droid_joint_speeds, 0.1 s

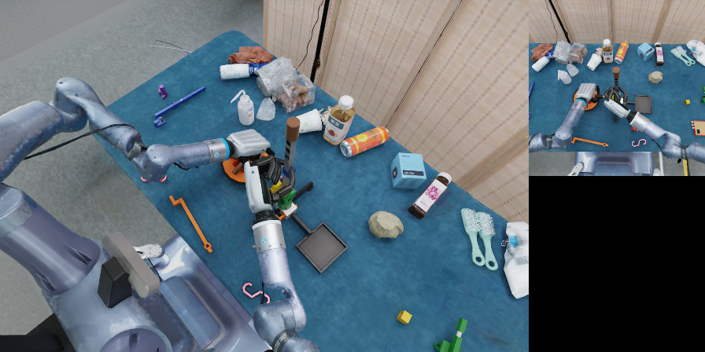R joints 40 -90 31 -97 -103 37 -113, 451 -14 257, 97 -4 -25, 4 100 0, 14, tips -6 97 110, -21 114 140, -24 79 88, -41 80 80, -57 82 66. L joints -48 -96 -39 -99 9 59 71, 460 88 89, -1 -50 -87, 100 -6 2, 20, tips 0 98 118, 19 116 147, 19 78 80, 37 82 73, 54 83 64. Camera 181 -221 850, 32 34 -89, 73 -68 0

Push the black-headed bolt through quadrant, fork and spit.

[0.00, 0.00, 0.00, -0.01, 0.00, 0.00, 0.00, 1.00, 0.000, 0.000, 0.000, 0.000, 0.000, 0.000, 0.000, 0.000, 0.000, 0.000, 0.000, 0.000, 0.000, 0.000, 0.000, -0.05, -0.06, 0.00, 0.04, 0.00, 0.05, 0.01, 1.00, 0.000, 0.000, 0.000, 0.000, 0.000, 0.000, 0.000, 0.000, 0.000, 0.000, 0.000, 0.000, 0.000, 0.000, 0.000]
